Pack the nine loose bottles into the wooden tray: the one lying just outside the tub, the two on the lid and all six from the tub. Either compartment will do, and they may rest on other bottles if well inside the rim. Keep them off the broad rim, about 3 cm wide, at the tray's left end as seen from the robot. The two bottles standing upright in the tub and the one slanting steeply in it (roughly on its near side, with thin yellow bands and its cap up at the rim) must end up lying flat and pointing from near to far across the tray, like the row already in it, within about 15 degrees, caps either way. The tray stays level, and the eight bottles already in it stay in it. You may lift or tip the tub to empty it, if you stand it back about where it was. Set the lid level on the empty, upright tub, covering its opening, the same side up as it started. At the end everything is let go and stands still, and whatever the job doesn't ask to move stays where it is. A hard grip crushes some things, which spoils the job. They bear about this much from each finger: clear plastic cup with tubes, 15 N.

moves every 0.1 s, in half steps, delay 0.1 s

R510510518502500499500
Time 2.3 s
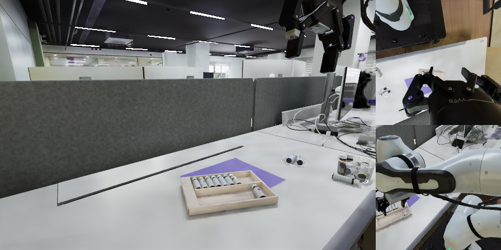C513 R552497328481596481410475464088e649415256

R519518534504498499500
R538534565508498499500
R548544583510496499500
R560554598514496498500
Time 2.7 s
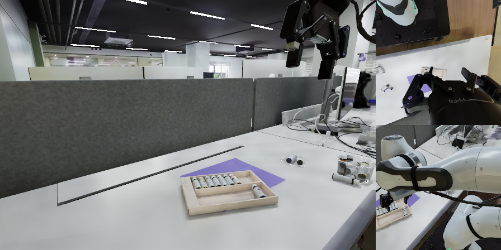C513 R559502339482597486410477462088e646413259

R561556602514496498500
R560554605514496498500
R562554604514496498500
R562556604514494498500
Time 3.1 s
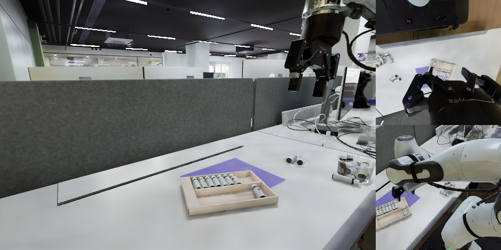C513 R570512357483598494411482458088e641410265

R562556604514494498500
R562556604514496498500
R560554607514496498500
R562554604514496498500
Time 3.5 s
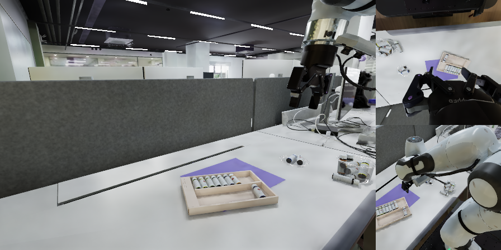C513 R584525381485599504412489453088e632406281

R562554606514496498500
R562554604513496496500
R560554605512496498500
R553550598512496498500
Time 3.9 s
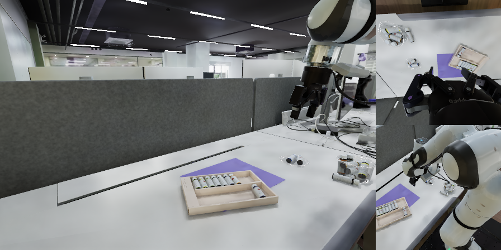C513 R597536402488598513414496450088e624406299

R548546589510496499500
R534534565508496499500
R526522548506498500500
R514508523
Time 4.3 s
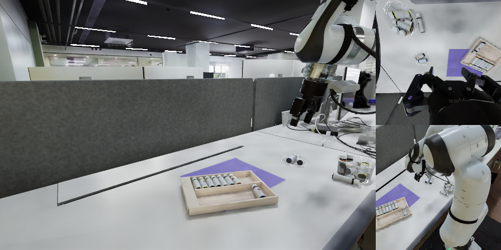C513 R606544416488597519415500448088e619409313

R502502506
hold
hold
hold
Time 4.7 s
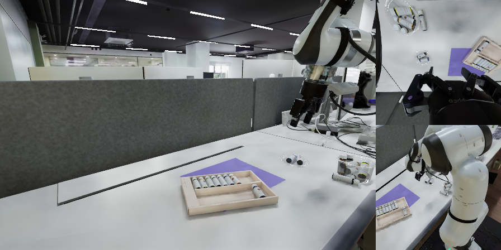C513 R606544417488597519415500448088e618409315

hold
R518514492503498491460
R535532486505496482460
R561558474508496466460
R542542482506496475460
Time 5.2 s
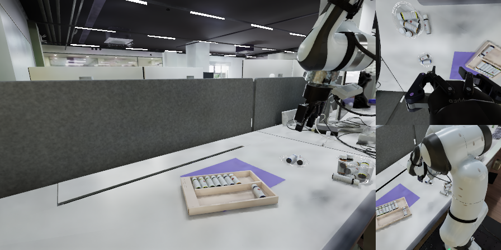C513 R612550414499598522417511446066e617410316

R548544480508496472465
R536528488506498479474
R552552479509496470483
R539540483507496477493
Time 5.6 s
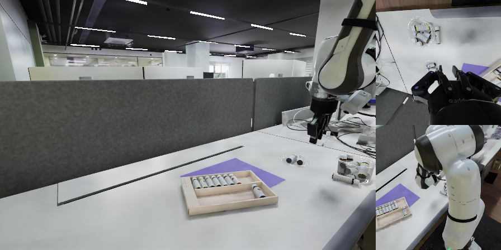C513 R621559410515595526422528444030e608414321

R565560474511494463500
R572576474510494461500
R572596474515494457500
R538582488509496476500
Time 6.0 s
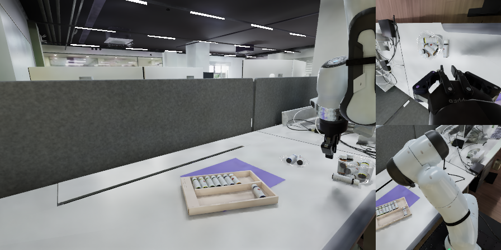C513 R634574404538586533434550444030e584428328

R517554501505498490500
R501518508
R506506504
R499502503
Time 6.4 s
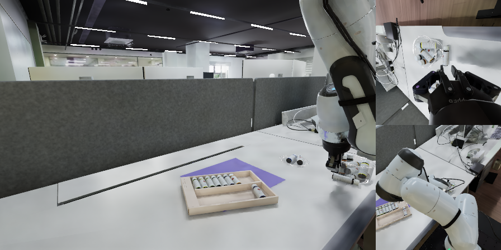C513 R637581404541584535437554444030e571444332

hold
hold
hold
R511516507497500499494
R518534511496500499494
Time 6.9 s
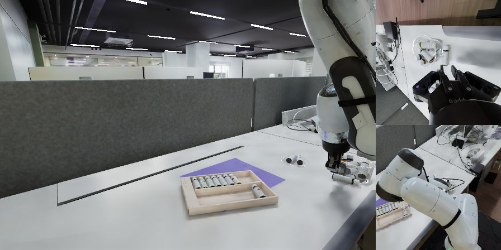C513 R637582404542584535437554444029e571446334

R525548517
R521546520
R513534515
R507524508
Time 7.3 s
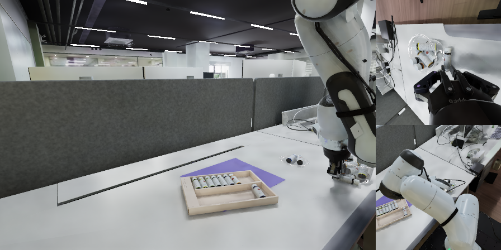C513 R642590407542585533437553443024e572452340

R501510504
hold
Re508492504
Re507492502
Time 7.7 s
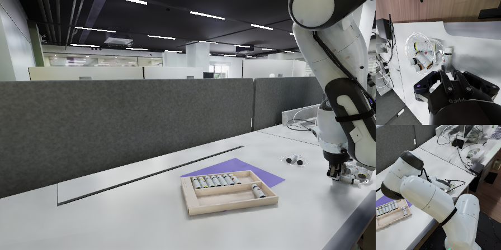C513 R642592407542584533437553443024e573454342

hold
hold
hold
hold
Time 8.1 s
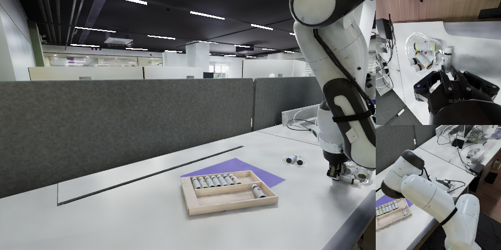C513 R642592407542585533437553443024e573453342

hold
hold
hold
hold
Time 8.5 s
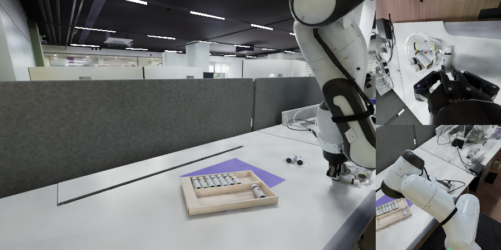C513 R642592407542585533437553443024e573453342

hold
R502500499498500501475
R503502501498500501475
R501502502498500501477
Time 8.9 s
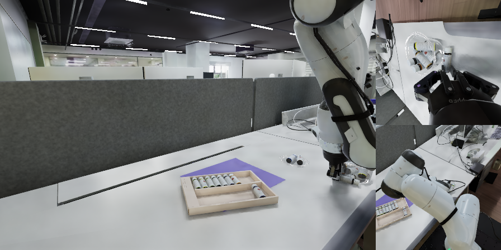C513 R642592407541585533437553443023e574453343

R499502503500500500477
R498500501500500500477
hold
R492480496
R487458494
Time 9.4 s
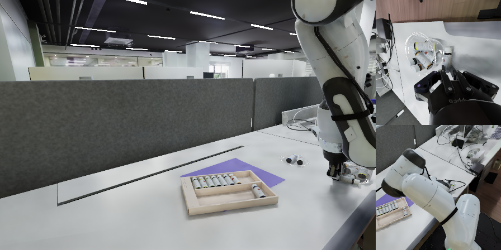C513 R642591407541585533437552443022e575449341

R455444483497506505490
R425450476495512510490
R392472472490520516490
R379488472489522518490
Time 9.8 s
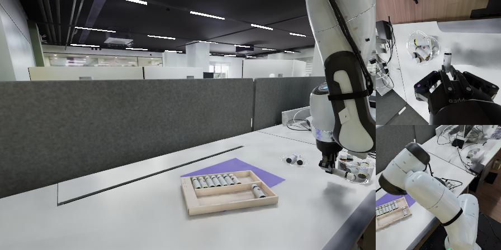C513 R627582403537589527429546447022e578436333

R372498475488522521490
R374498476490524520490
R376498475488524521490
R374498474488522521490
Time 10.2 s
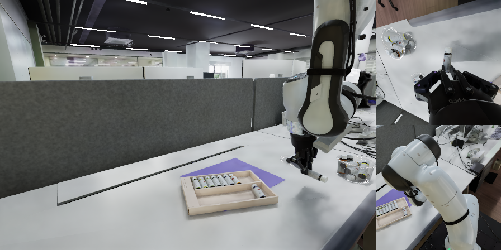C513 R600581398527595515415531457022e585426327

R372498477488522521490
R374498476490524520490
R372498475490524520490
R372496475488522521490
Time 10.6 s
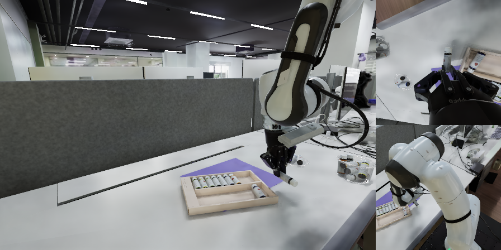C513 R573580393514599504406515470022e587424326

R381498478490520520490
R391502481489520518490
R426516486494514513490
R453524492496508508490
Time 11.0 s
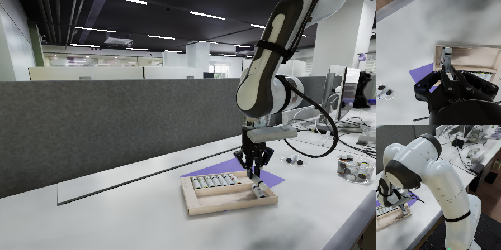C513 R551581388502600496402501482022e586425327

R485516501
R496506501
R501498504
hold
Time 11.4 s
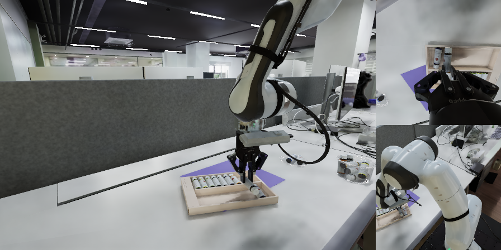C513 R549583388501600496401500484022e584427328

hold
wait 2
R496506499498502501490
R489512499
R490522501
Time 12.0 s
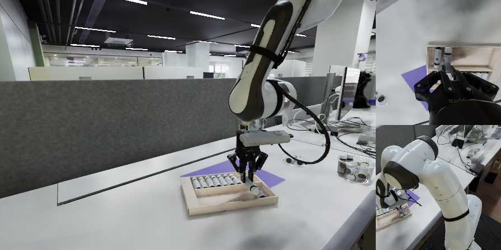C513 R548584388501600495401500484022e584428329

R495528504
R506526504
R509520503
R516512505
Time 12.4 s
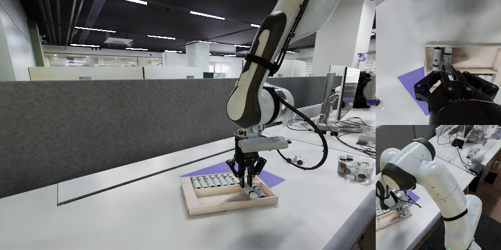C513 R549588388501600495401500485022e583431331

R520506504
R513504502
hold
R496500499
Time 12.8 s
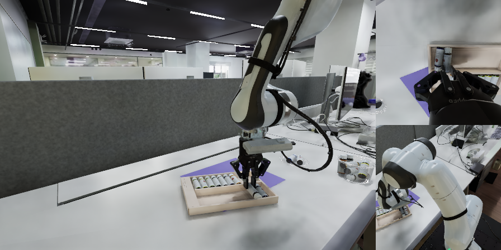C513 R552589388501600495401500484022e583431332

hold
hold
hold
hold
R500498500497500499514
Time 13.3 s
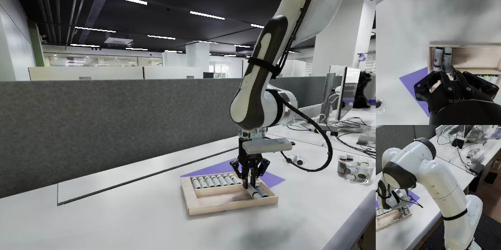C513 R551589389501600495401500484022e583431332

R500498500497500499508
R501478502500500500508
R501458502
R528446520501512496500
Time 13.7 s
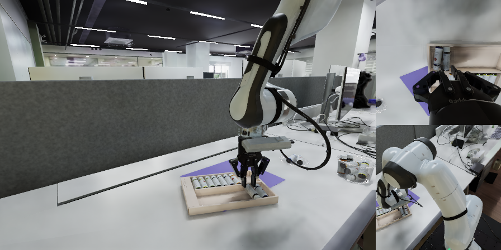C513 R551585389500600496401499485030e585430331

R554448543498522492500
R583474572499530490500
R590490582501536491500
R596502586503538489500
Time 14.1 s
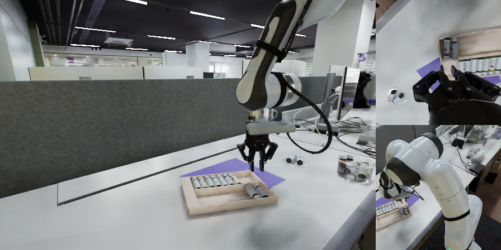C513 R566578402504600495400505507030e589427331

R593500585501540489500
R591496586499540490500
R591496586499538490500
R591498586501538489500
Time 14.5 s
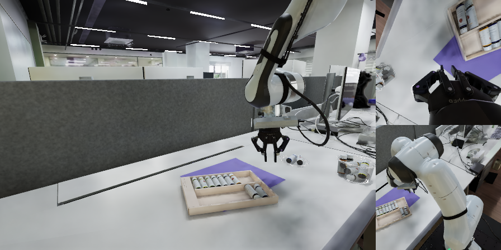C513 R586577420510599494407511536030e590432338

R589498586501538489500
R589498586501540491500
R591498586499540492500
R585502579499536492500
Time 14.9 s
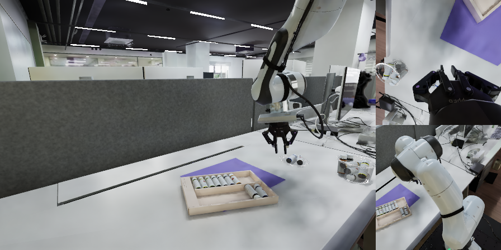C513 R605577438515599493423516562030e592441347

R574504572499532492500
R550512549500522494500
R531520530499514496500
R510516511499506498500
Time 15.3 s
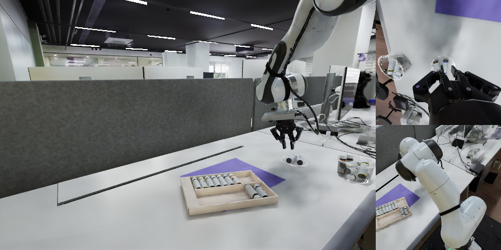C513 R617579448518598490436519574030e594449354

R503506503
hold
hold
hold
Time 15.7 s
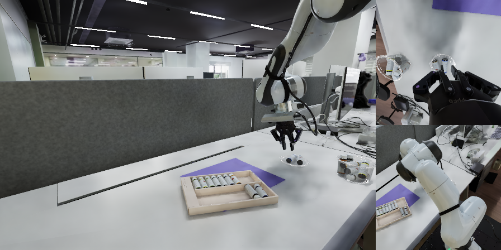C513 R617579449518598490436519575030e594451355

hold
hold
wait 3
R504520501499500504500
R510540499501502508500
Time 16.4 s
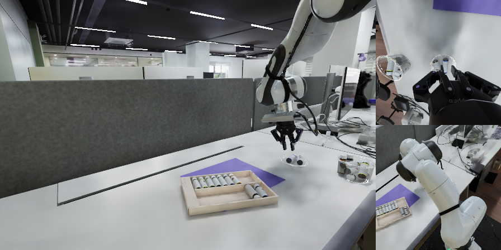C513 R617580449518598489436520574030e595452356

R513556500500502506500
R509554501
R498536501
R499524503
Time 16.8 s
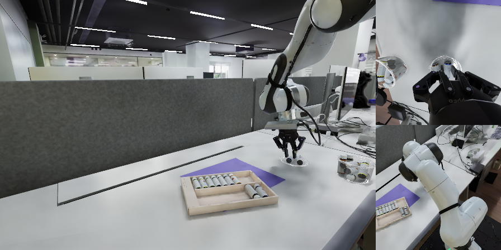C513 R619590448515598489436518575030e597456359

R501510502
R499504503
R499502503
hold
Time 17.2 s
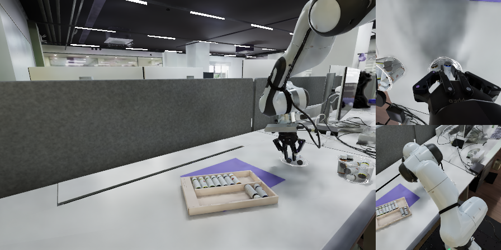C513 R619592448515598489436518575030e596457359

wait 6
R500502500500500500470
R500504500500500500470
R500504500500500500473
R500502500500500500477
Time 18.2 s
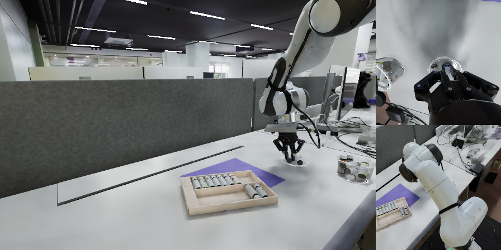C513 R619592448515598489436518575023e597457359

R500502500500500500477
R500500500500500500477
R500480500
R500458500
R475442475501490502490
R450442445501480502490
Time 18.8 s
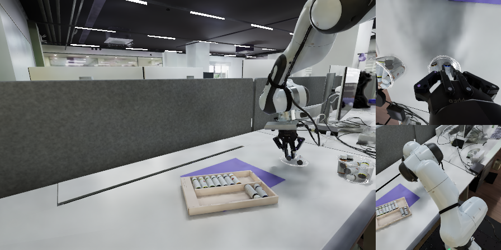C513 R618586448514599490434517573023e595452356

R421468414503470503490
R414488406503466503490
R414498404502466506490
R415494408502466506490
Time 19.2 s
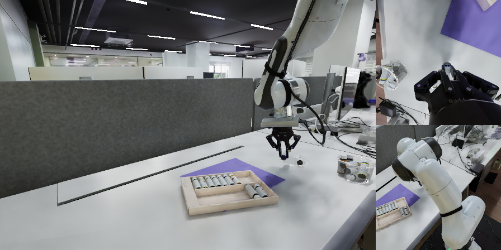C513 R602582433513599494420514558023e591440347

R413490407504466505490
R414492404504464505490
R412494405504464505490
R413492409502466506490
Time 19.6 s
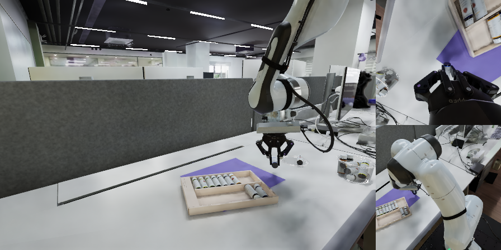C513 R581581411509600499406509533023e588431335

R413492409502466506490
R413492407502466506490
R413494409504466507490
R413494409504464505490
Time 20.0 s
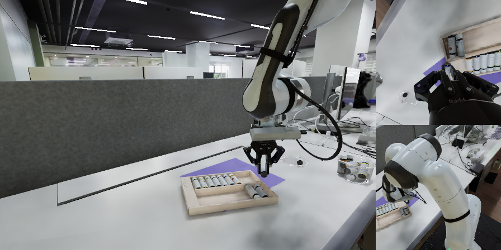C513 R562580393504600502400504508022e586425326

R419496415502468506490
R428498423501472504490
R454508450501480504490
R472518467503488501490
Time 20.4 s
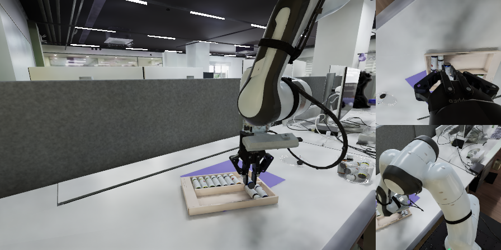C513 R546581377500600504401500487022e583424320

R492514488
R497504497
R500494500
R501496497
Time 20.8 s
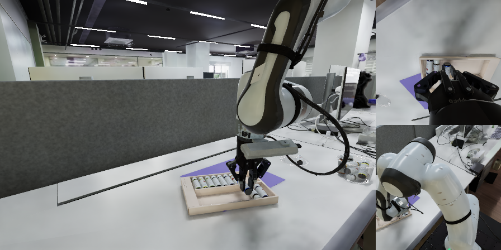C513 R545583376499600505401500485022e582425320

R503498497
R501498497
hold
hold
hold
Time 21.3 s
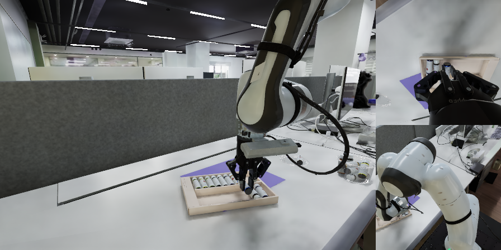C513 R545582376500600505401500485022e582425320

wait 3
R501508497
R501516496501498502490
R499526496
R498530501
R503528503
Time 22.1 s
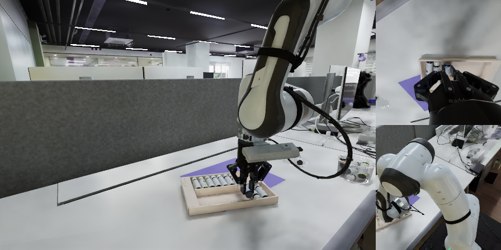C513 R546586375499600505401500484022e581426322

R506522504
R516514505
R521508506
R513502502
